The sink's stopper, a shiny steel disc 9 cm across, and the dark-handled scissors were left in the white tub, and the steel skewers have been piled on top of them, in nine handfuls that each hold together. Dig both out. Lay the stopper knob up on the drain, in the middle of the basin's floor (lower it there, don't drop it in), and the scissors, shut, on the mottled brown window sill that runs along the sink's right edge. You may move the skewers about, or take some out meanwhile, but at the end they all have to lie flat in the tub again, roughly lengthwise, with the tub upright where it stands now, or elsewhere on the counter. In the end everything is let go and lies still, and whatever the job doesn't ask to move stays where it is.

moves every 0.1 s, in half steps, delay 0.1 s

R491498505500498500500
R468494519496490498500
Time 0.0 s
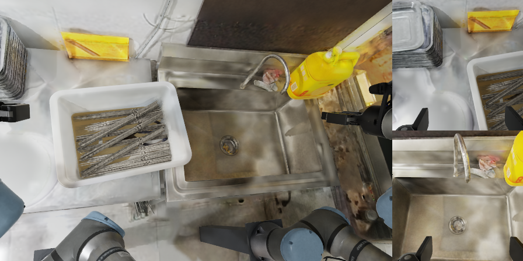C565 R641642326494588546599499514087 L433640302494588546599501511087

R432488539493478493500
R381482564487462489500
R328482585483448486500
R273486599480434482500
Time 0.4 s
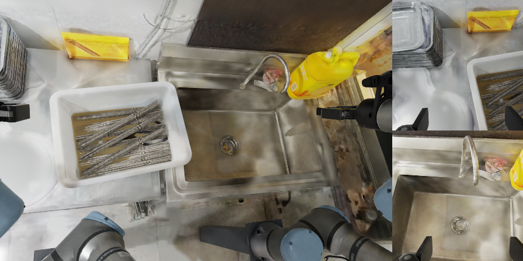C565 R632641331492590543597497524087 L433640302494588546599501511087

R309492579484446484500
R268502580482436482500
R227518574480428480500
R273518557484440484500
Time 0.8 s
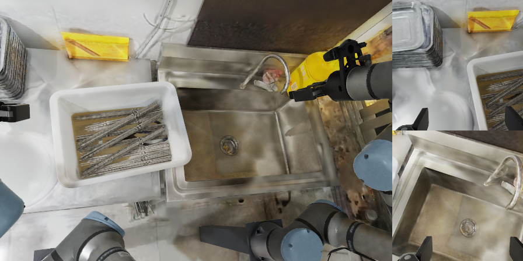C565 R606640342489594533587493548087 L433640302494588546599501511087

R225536550480430482500
R292530531485448486500
R241550519482438482500
R302542510487452487500
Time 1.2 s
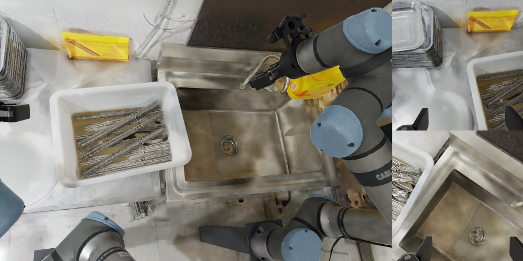C565 R576643348489597523571492570087 L433640302494588546599501511087

R247566496484440484500
R306554492487454487500
R255578475486442484500
R312562474489456489500
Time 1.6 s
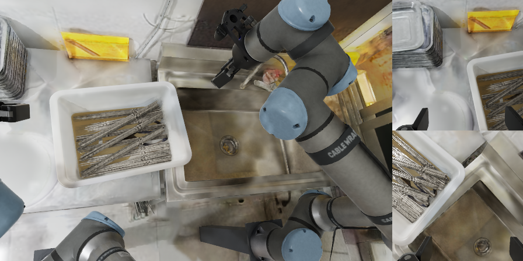C565 R550650348491598515553493584087 L433640302494588546599501511087

R270586454488446485500
R246606433486440484500
R293590440487450487500
R287602426487448487500
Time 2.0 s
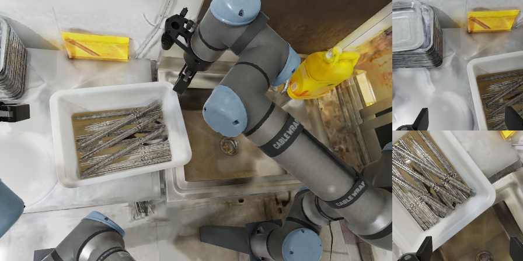C565 R522660343494600507533495594087 L433640302494588546599501511087

R302604417487452487500
R320600417489454487500
R355584429491464489500
R403558448493476493500
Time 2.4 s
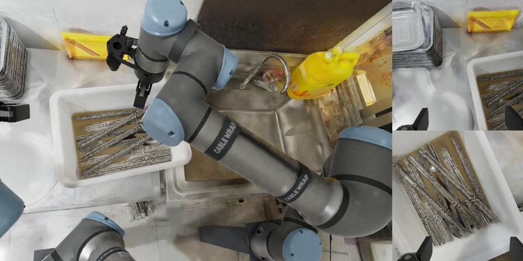C565 R499672333498600502514498599087 L433640302494588546599501511087

R443536468496486496500
R470520483498492498500
R485510490
R492506495
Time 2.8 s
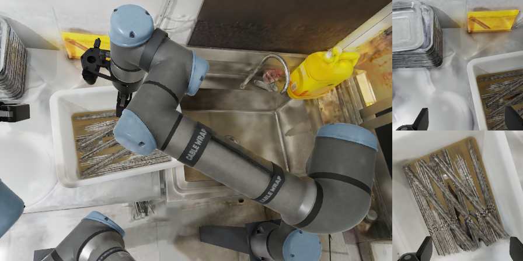C565 R493676330500600500508500600087 L433640302494588546599501511087

R496504498
hold
hold
hold
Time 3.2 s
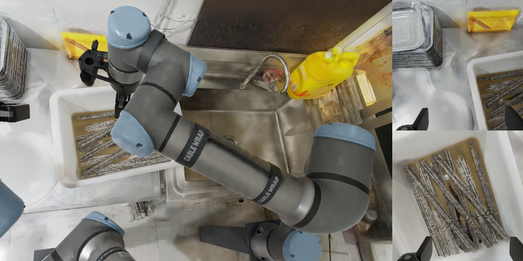C565 R492676329500600500507500600087 L433640302494588546599501511087

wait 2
R498514498500496500500
R493554489500482500500
R493612475500462500500
R497674455500440500500
R508722439500422500500
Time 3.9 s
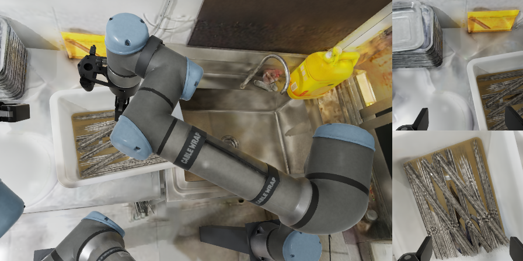C565 R491685328500600500497500600087 L433640302494588546599501511087

R526750424500412500500
R527696436500430500500
R541688434500430500500
R549664437500438500500
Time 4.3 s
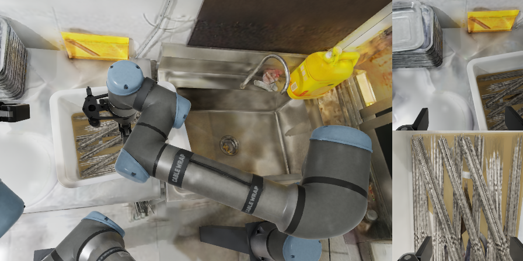C565 R493712320500600500465500594087 L433640302494588546599501511087

R546634446500448500500
R536594462500464500500
R525556476500478500500
R513528487500488500500
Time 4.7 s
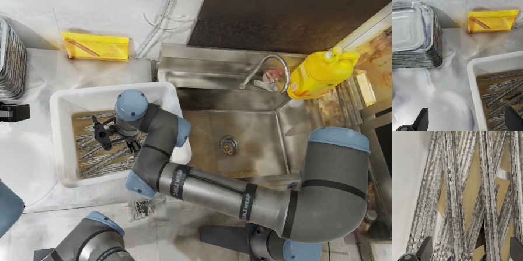C565 R498727314500600500447500585087 L433640302494588546599501511087

R507512493
R504504496
hold
hold
